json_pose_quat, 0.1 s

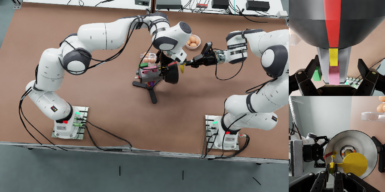R 318 -229 270, -27 96 2, -1 2 -100, 15. L 265 -51 268, -10 27 -96, -96 -28 2, 88. Camera -302 10 1276, 36 1 -93, 6 -100 1
{"right": {"position": [0.318, -0.229, 0.270], "rotation": [0.707, -0.694, -0.094, 0.100], "gripper": 0.015}, "left": {"position": [0.265, -0.051, 0.268], "rotation": [0.078, -0.792, 0.593, 0.119], "gripper": 0.088}}

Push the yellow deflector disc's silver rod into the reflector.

{"right": {"gripper": 0.000}, "left": {"position": [0.270, -0.053, 0.263], "rotation": [0.080, -0.791, 0.597, 0.110]}}
